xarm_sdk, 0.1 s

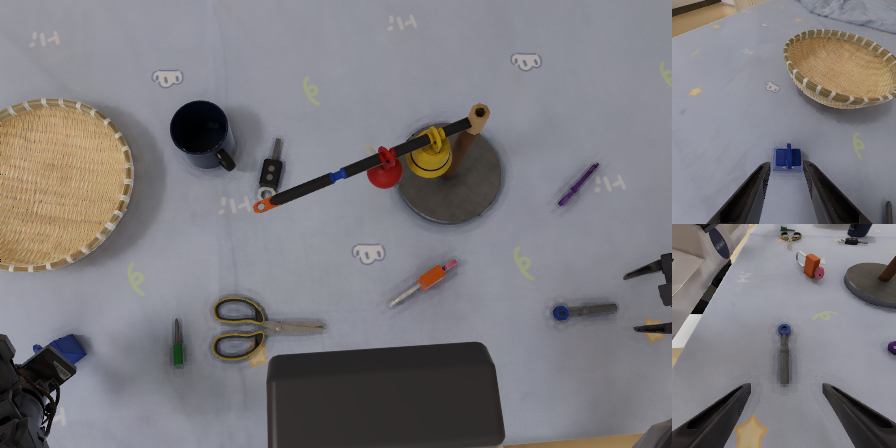R 242 -421 56, -1 50 -87, 100 3 0, 71. L 217 436 120, 41 28 -87, 57 -82 1, 32. Camera 168 32 1002, 23 -2 -97, -8 -100 0
right.set_servo_cartesian([242.1, -420.7, 56.4, 179.8, -30.0, 92.0])
right.set_gripper_position(643)
left.set_servo_cartesian([217.5, 436.0, 119.9, 179.6, -30.0, 34.7])
left.set_gripper_position(285)

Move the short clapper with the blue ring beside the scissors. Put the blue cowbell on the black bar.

right.set_servo_cartesian([242.2, -420.5, 56.4, 179.8, -30.0, 92.1])
right.set_gripper_position(324)
left.set_servo_cartesian([227.1, 439.5, 98.7, 179.8, -30.5, 34.7])
left.set_gripper_position(289)
